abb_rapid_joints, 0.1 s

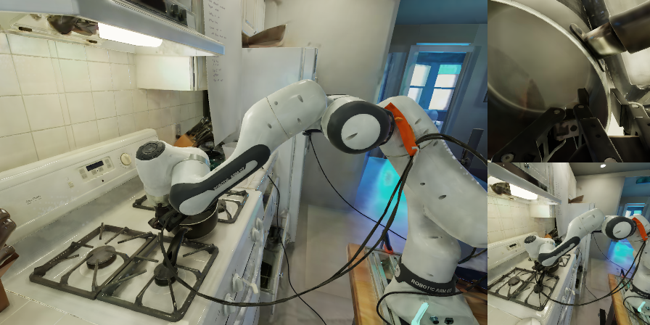R joints 14 41 -4 -83 -30 125 50, 743 54 46, 16 -41 -90, 38 87 -33, 23. Camera 322 636 520, 28 -90 -33, -95 -31 4
MoveAbsJ [13.7,41.3,-3.6,-82.6,-29.5,125.1,49.5], vmax, fine, tool0;
g_MoveTo 23.4;

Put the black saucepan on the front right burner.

MoveAbsJ [13.1,40.8,-3.2,-83.4,-29.2,127.2,49.4], vmax, fine, tool0;
g_MoveTo 0.2;
